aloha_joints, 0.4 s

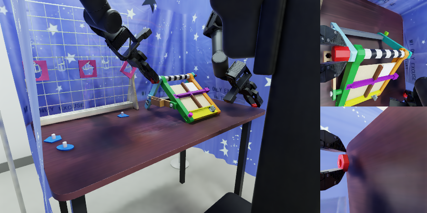R joints 93 -160 -23 -118 -135 54 -61, 95 -373 31, -14 -69 -71, 98 -20 0, 35. L joints 60 125 28 -118 59 -2 -22, 358 95 174, 3 -71 -70, -100 0 -5, 32. Camera -332 594 281, 76 -59 -27, -61 -79 -1
[1.040, 2.183, 0.483, -2.068, 1.021, -0.034, -0.376, 0.29, 1.631, -2.797, -0.407, -2.061, -2.358, 0.934, -1.065, 0.33]

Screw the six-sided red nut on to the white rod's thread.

[1.040, 2.183, 0.483, -2.068, 1.021, -0.034, -0.376, 0.00, 1.334, -2.721, -0.451, -2.204, -2.406, 1.108, -0.998, 0.00]
